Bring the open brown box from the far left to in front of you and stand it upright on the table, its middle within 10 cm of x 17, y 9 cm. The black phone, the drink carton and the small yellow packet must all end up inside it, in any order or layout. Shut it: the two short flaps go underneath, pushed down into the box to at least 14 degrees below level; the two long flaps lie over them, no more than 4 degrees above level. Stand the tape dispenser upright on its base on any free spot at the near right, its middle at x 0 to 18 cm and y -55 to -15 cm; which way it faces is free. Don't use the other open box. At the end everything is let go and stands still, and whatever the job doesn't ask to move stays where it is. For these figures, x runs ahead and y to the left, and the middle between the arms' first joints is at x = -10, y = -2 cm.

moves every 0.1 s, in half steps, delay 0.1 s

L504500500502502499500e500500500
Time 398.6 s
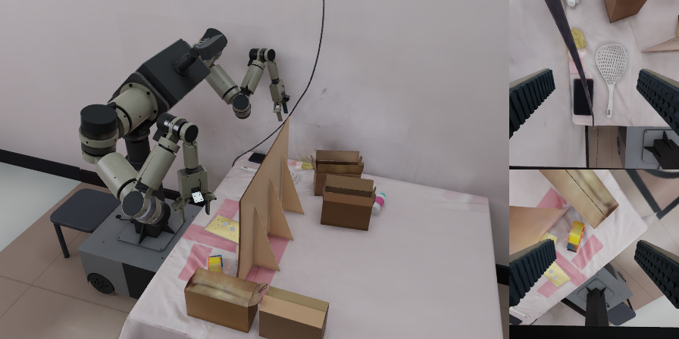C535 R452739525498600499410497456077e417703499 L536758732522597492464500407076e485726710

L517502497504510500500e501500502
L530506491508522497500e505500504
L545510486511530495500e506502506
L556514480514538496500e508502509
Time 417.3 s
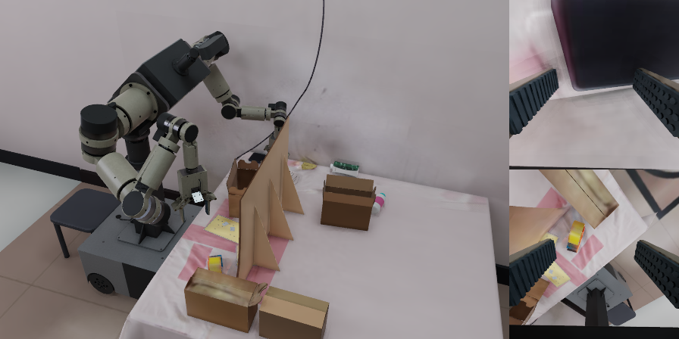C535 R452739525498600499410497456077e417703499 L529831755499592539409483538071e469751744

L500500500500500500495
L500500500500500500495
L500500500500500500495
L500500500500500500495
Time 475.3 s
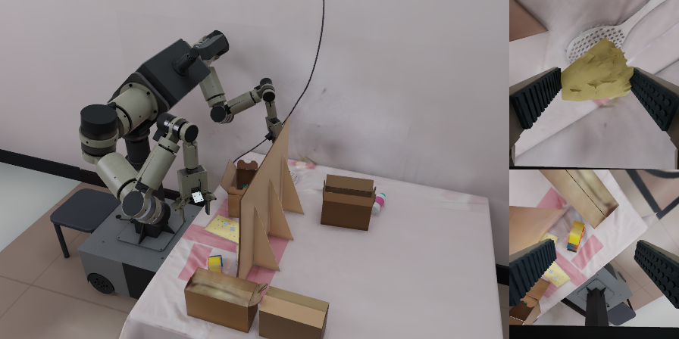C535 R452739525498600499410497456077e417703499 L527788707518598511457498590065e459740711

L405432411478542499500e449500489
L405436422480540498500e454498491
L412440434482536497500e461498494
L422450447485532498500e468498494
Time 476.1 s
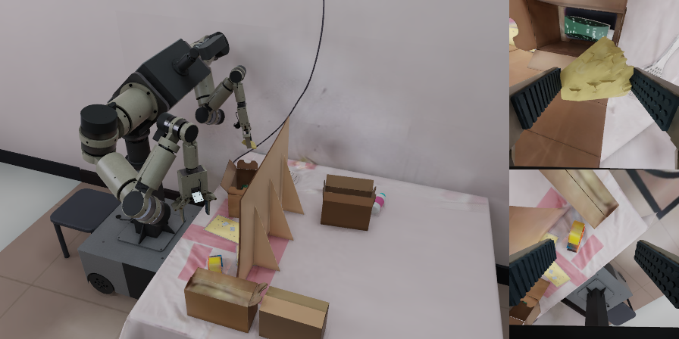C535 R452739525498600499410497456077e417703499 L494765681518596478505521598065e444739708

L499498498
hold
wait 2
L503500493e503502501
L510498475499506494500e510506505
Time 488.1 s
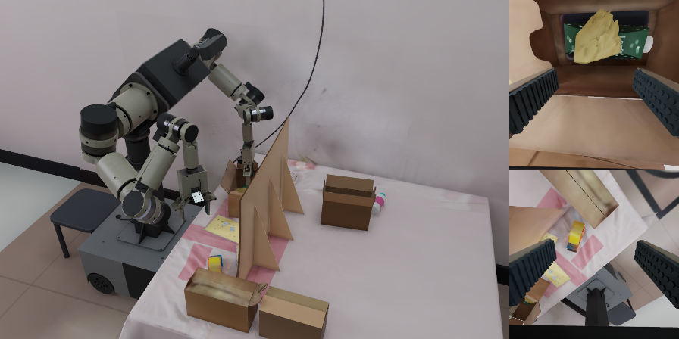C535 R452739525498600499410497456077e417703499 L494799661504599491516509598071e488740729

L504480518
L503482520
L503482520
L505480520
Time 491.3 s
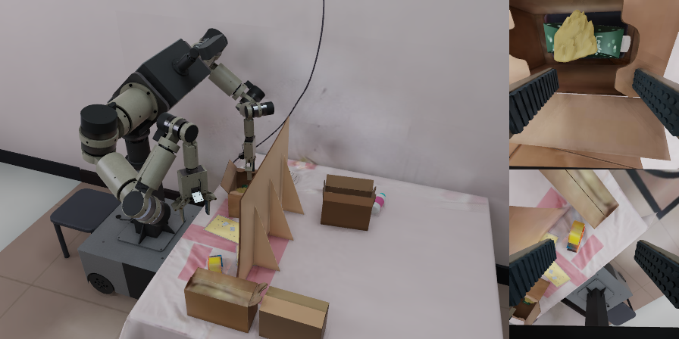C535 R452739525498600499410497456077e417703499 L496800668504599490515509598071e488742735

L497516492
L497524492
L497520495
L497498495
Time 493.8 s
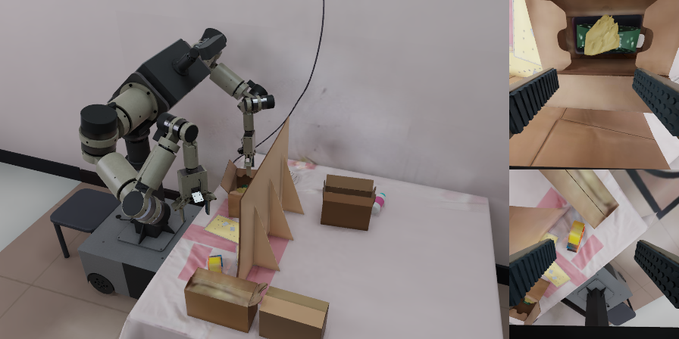C535 R452739525498600499410497456077e417703499 L497786658504599491515509598071e492734722

L521496485
L521496485
L522496486
L524498490
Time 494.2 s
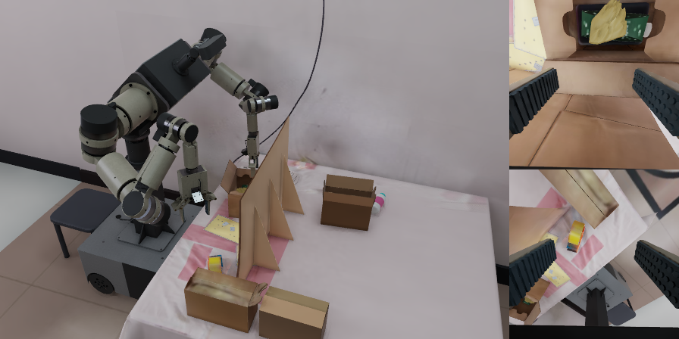C535 R452739525498600499410497456077e417703499 L501785654505599491515508599071e494732720

L527502495499500498500
L528502496498500497500
L527502498500500496500
L527502498
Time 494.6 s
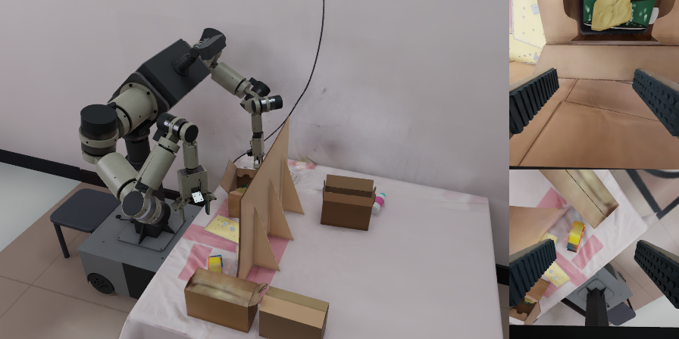C535 R452739525498600499410497456077e417703499 L507785653507599490515509599071e495730720

L528502496501502497500
L528502496500500496500
L524502497
L512514500
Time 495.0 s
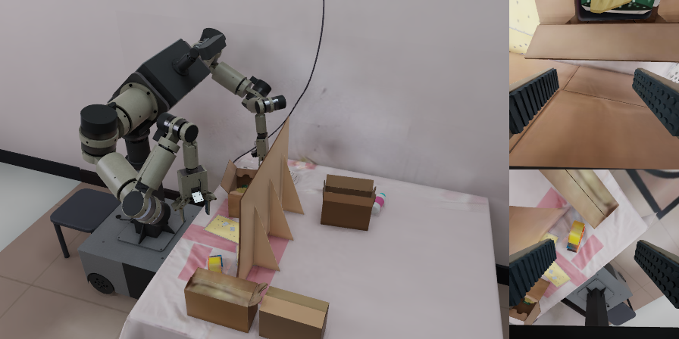C535 R452739525498600499410497456077e417703499 L513786652509599490515509599071e496729720

L503524501
L500530500
L500530500
L499528503
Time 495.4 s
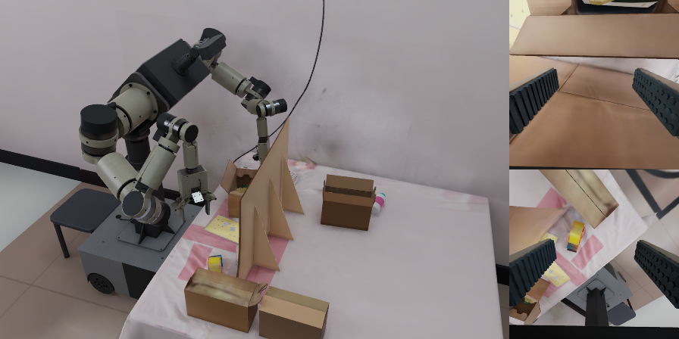C535 R452739525498600499410497456077e417703499 L513790652509599490515509599071e496730720

L499528503
L498520501
L489502502
L480490503
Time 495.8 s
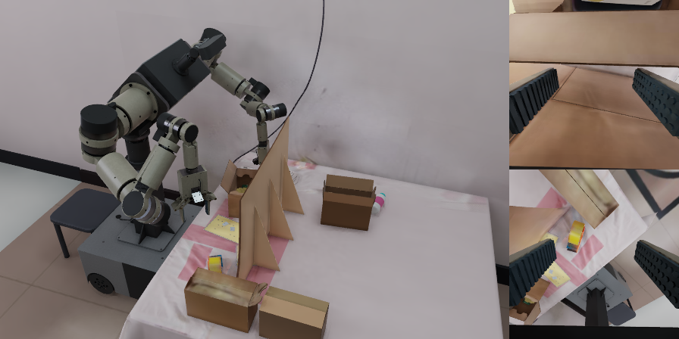C535 R452739525498600499410497456077e417703499 L513795652509599490515509599071e494732721

L476486503
L476486503
L477486505
L479486504
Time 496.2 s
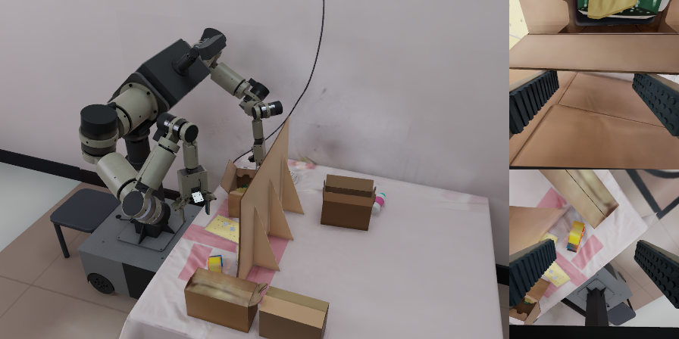C535 R452739525498600499410497456077e417703499 L507791653509599490515508599071e493733721

L476496503
L473508502500502504500
L473512502
L474512504500500504500
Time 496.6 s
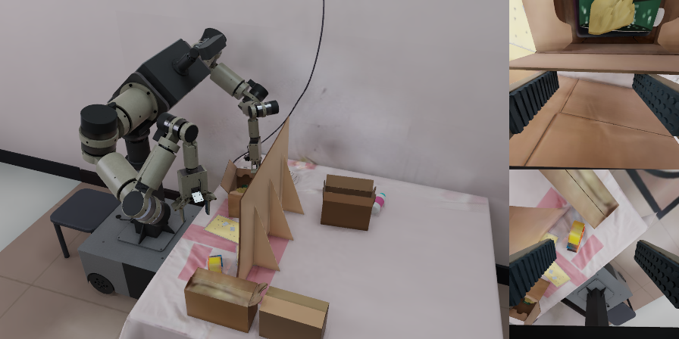C535 R452739525498600499410497456077e417703499 L502792654507599490515509598071e492734722

L474512504501500506500
L479508504
L479510504
L476514503
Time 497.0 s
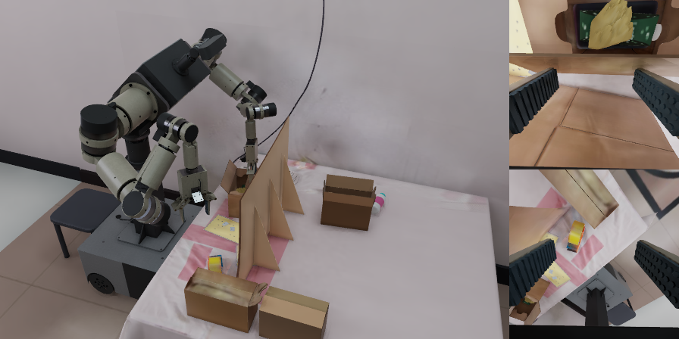C535 R452739525498600499410497456077e417703499 L497794655505599491515508598071e489736722

L474514504
L474514504
L476514503
L476514503
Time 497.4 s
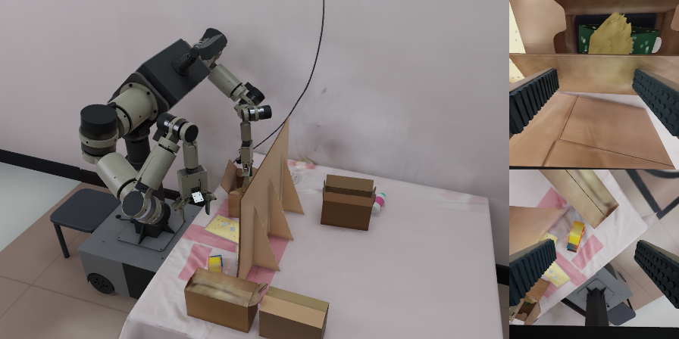C535 R452739525498600499410497456077e417703499 L492797655505599491515508598071e487739723

L485518502
L494522501
L490504504
L482488504
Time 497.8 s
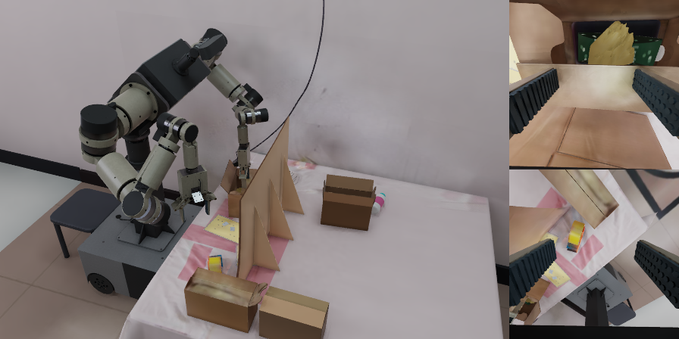C535 R452739525498600499410497456077e417703499 L489800656505599491515508598071e485740724

L479482504
L478482502
L479482501
L480482503
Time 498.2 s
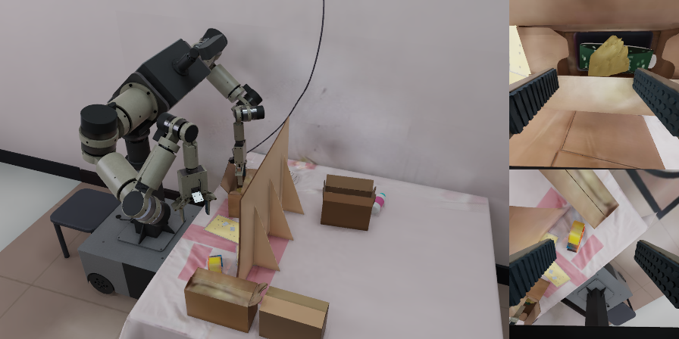C535 R452739525498600499410497456077e417703499 L485796656505599491515508598071e483740723

L479482504
L478482502
L488490500
L488490500
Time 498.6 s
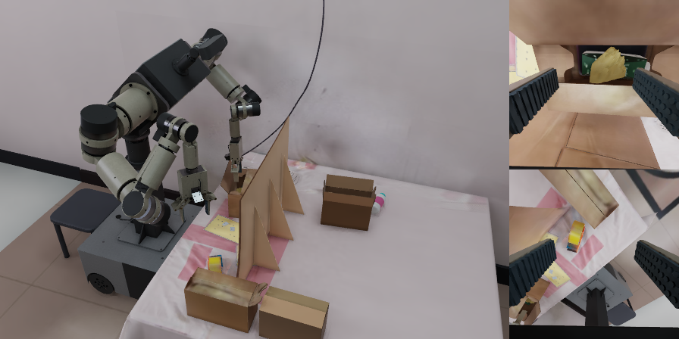C535 R452739525498600499410497456077e417703499 L481793657505599491515508598071e482740722

L480486503
L478482502
L479482504
L480482503
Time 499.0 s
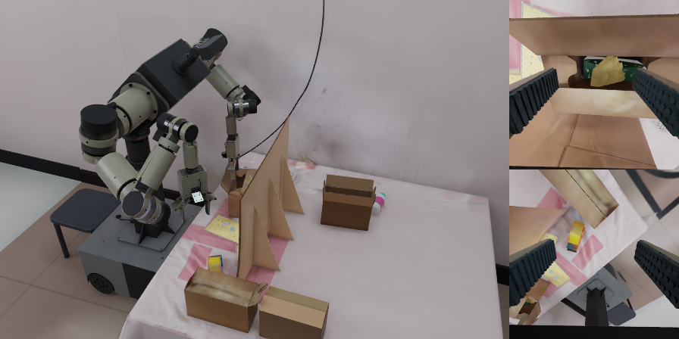C535 R452739525498600499410497456077e417703499 L477789658505599491515508598071e481740720

L479482501
L478482502
L479482504
L488490500
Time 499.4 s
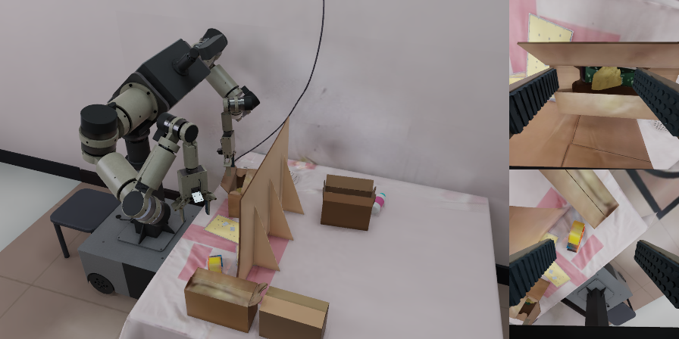C535 R452739525498600499410497456077e417703499 L472785659505599491515508598071e480740718

L486500500
L476502503
L473502505
L473504505e497502499
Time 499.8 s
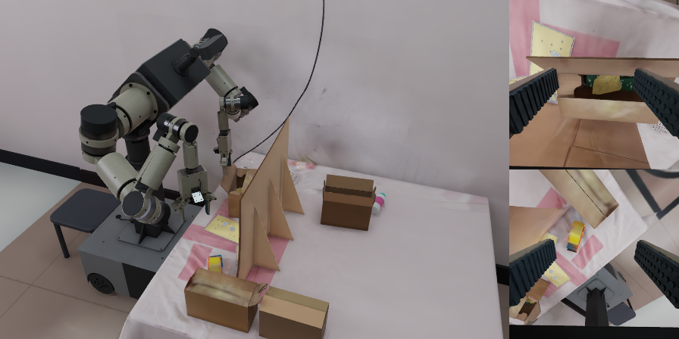C535 R452739525498600499410497456077e417703499 L468785659505599491515508598071e478740718

L472504504e500500500
L474504504
L473504505
L480502503
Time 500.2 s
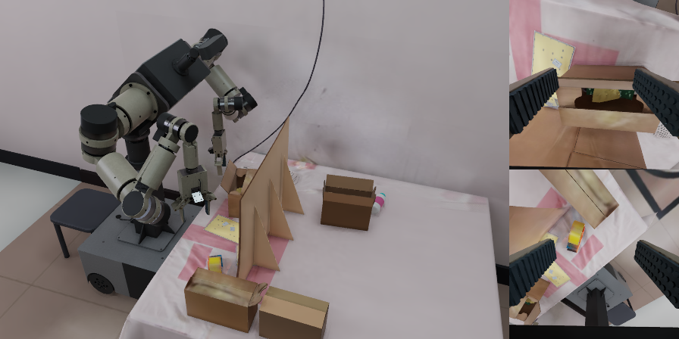C535 R452739525498600499410497456077e417703499 L462786660505599491515508598071e476741718

L491512501
L498524501
L501528502
L500528500
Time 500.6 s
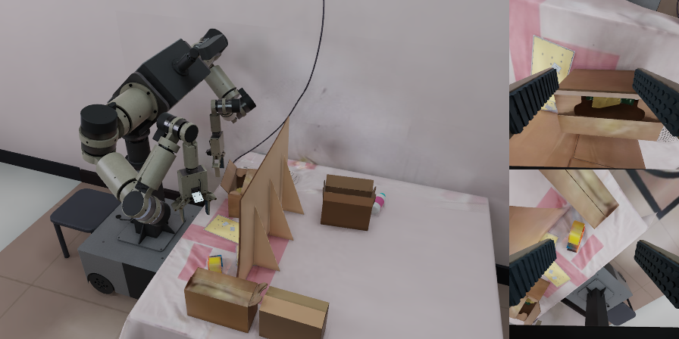C535 R452739525498600499410497456077e417703499 L461790660505599490515509598071e475743719

L498528501
L499528503
L499522503
L510502501
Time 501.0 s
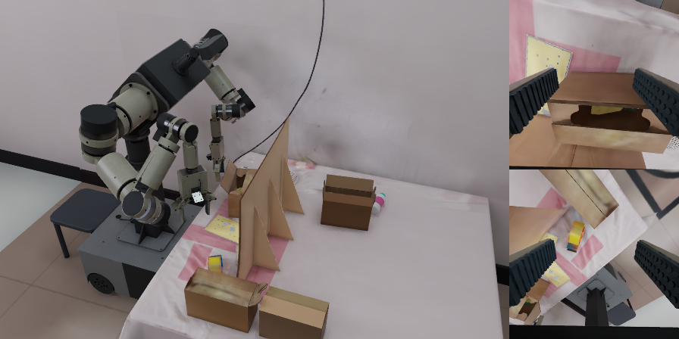C535 R452739525498600499410497456077e417703499 L461795660505599491515509598071e475744721

L520488497
L523484495
L524484497
L524484497
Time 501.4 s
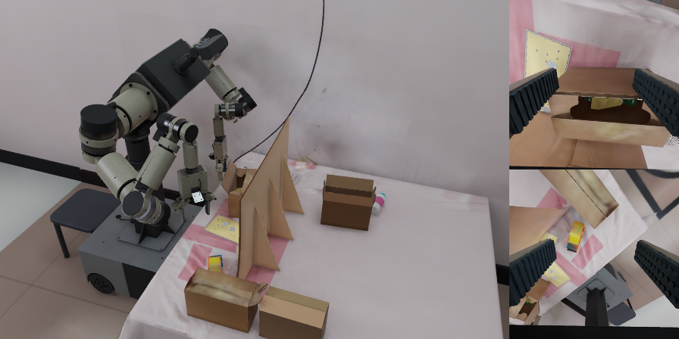C535 R452739525498600499410497456077e417703499 L465792659505599491515508598071e477743721

L520486497
L520498497
L524508497
L527510498
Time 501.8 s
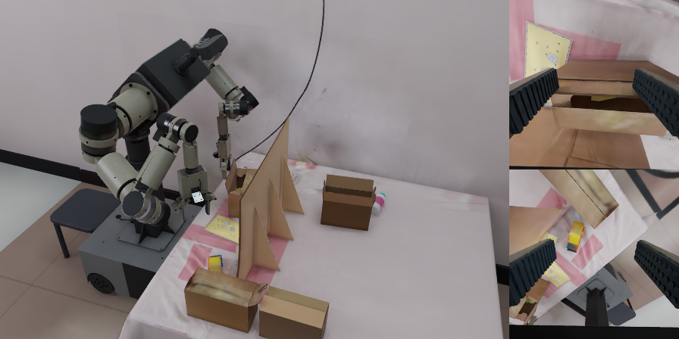C535 R452739525498600499410497456077e417703499 L470791659505599491515508598071e479741721

L527510498
L526512496
L521510496
L521510499
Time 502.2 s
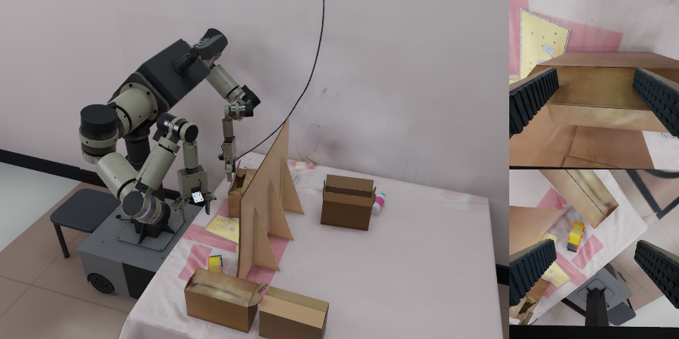C535 R452739525498600499410497456077e417703499 L475793658505599491515509598071e481741722

L522512498
L524514497
L525514499
L525514499
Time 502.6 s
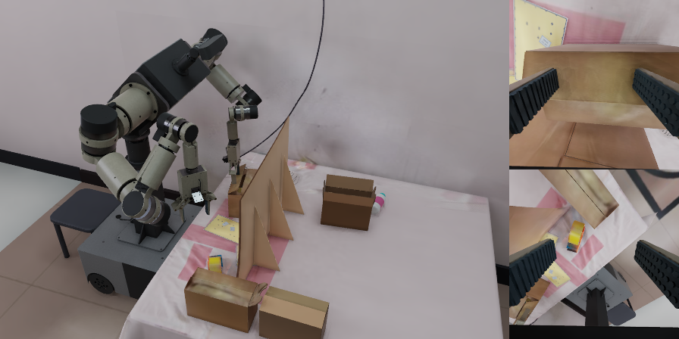C535 R452739525498600499410497456077e417703499 L480796657505599491515509598071e483741723

L524512497
L513516499
L506522501
L505504504
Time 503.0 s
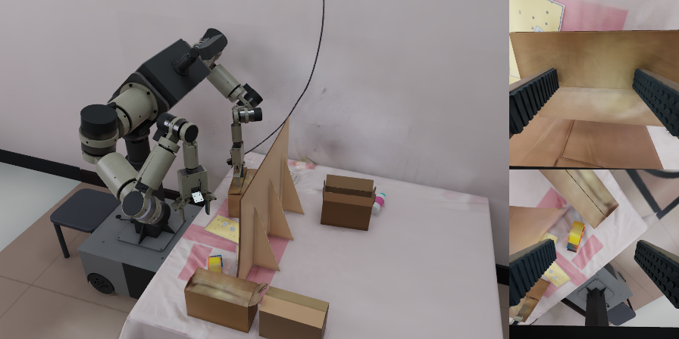C535 R452739525498600499410497456077e417703499 L483799656505599491515509598071e484740724

L509482506
L512474504
L512476504
L511476507
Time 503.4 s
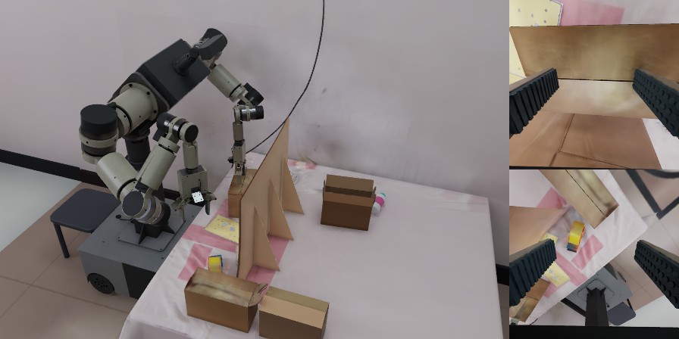C535 R452739525498600499410497456077e417703499 L485796658504599491515508599071e486740724

L511474507
L507484503
L507484503
L510478505
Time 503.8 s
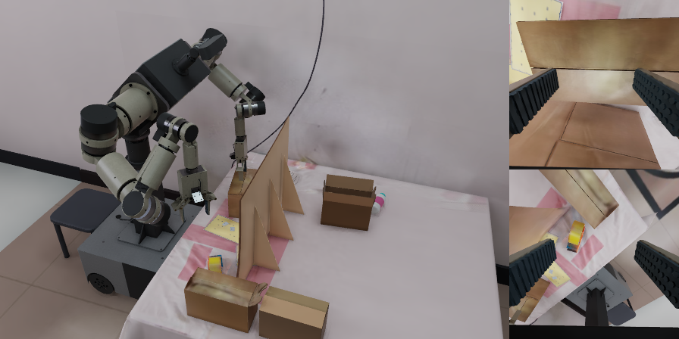C535 R452739525498600499410497456077e417703499 L487791659504599491515508598071e488738724

L513474506
L510474505
L510476505
L513476506
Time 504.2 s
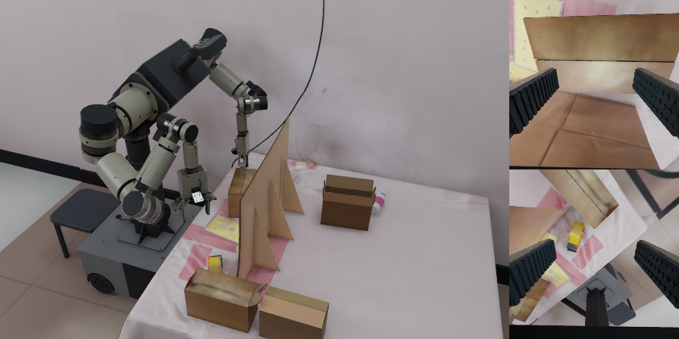C535 R452739525498600499410497456077e417703499 L489787660505599491515508598071e490736724

L509484504
L503494501
hold
hold
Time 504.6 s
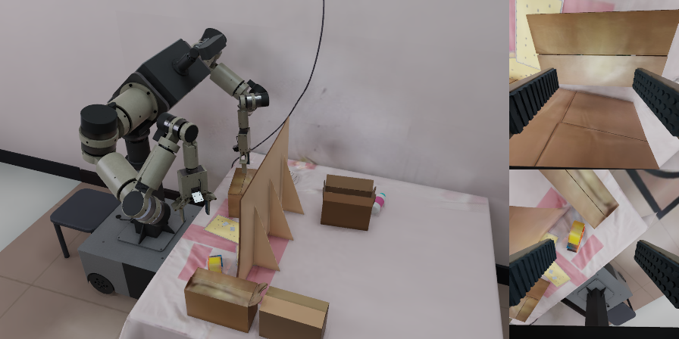C535 R452739525498600499410497456077e416703499 L490784661505599491515508598071e492735723

hold
R504514507e498506501
R514552522501506502500e492518503
R520594537500510504500e485530507
R516616542499508503500e482538509
R507612538e480536510
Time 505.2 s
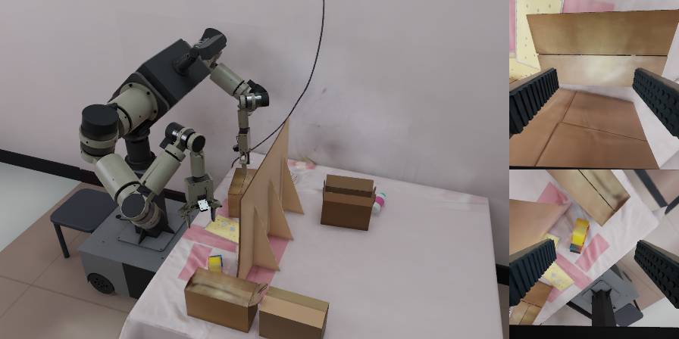C535 R456756532497600499408497461077e414708500 L490784661505599491515508598071e492735723

R499576524e487522506
R498530508e498508504
R498506501
hold
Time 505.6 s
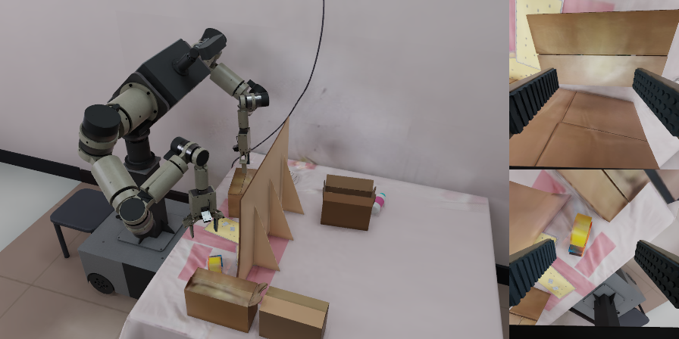C535 R456766535497600499408497461077e412712501 L490784661505599491515508598071e492735723

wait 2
R505508504500504500500e504498502
R513530513500510500500e507498503
R520556525499518498500e508496505
R522578531499524498500e509496504
